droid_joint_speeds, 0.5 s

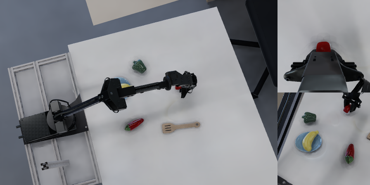R joints -1 50 -34 5 74 18, 469 -4 26, 1 0 -100, -41 -91 0, 29. Camera 236 -195 1452, 4 15 -99, 96 -28 0

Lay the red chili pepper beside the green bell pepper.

[-0.01, 0.01, 0.01, 0.02, -0.01, 0.00, 0.00]
